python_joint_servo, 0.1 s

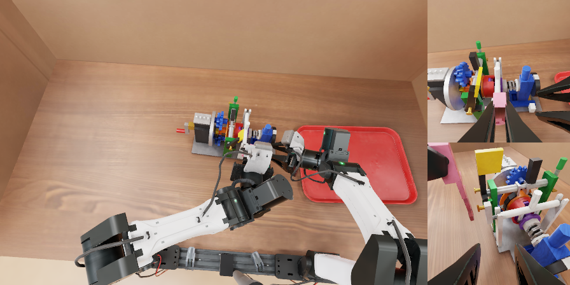R joints -1 85 48 -17 -59 -50, 326 -111 166, 32 85 -41, 94 -35 0, 35. L joints -65 89 62 -12 -55 -31, 295 -41 228, 93 -4 -37, -6 -100 -5, 11. Camera 36 57 868, 40 1 -92, 7 -100 2
right.servo_j([-0.014, 1.485, 0.833, -0.295, -1.035, -0.868])
right.gripper.move(0.035)
left.servo_j([-1.131, 1.562, 1.077, -0.218, -0.962, -0.539])
left.gripper.move(0.011)

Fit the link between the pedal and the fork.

right.gripper.move(0.036)
left.servo_j([-1.122, 1.554, 1.068, -0.205, -0.956, -0.530])
left.gripper.move(0.000)
